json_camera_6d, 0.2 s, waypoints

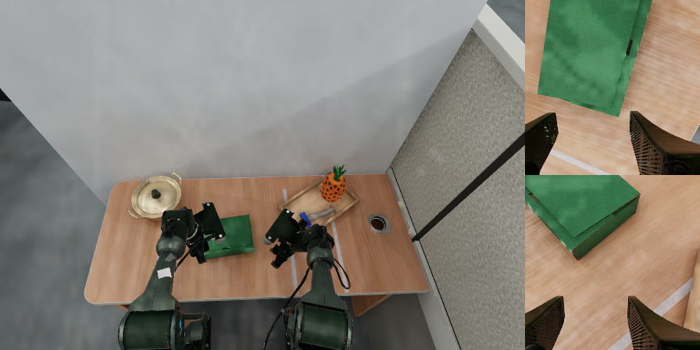R 49 215 952, -42 26 87, 56 -68 47, 49. L -192 195 922, 4 39 92, 41 83 -37, 60. Camera 1001, 0 -56 -83
{"right": {"position": [0.049, 0.215, 0.952], "rotation": [-0.715, -0.683, -0.146, 0.556, -0.683, 0.473], "gripper": 0.049}, "left": {"position": [-0.192, 0.195, 0.922], "rotation": [0.911, -0.390, 0.131, 0.410, 0.832, -0.374], "gripper": 0.060}}

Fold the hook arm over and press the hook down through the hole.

{"done": true}
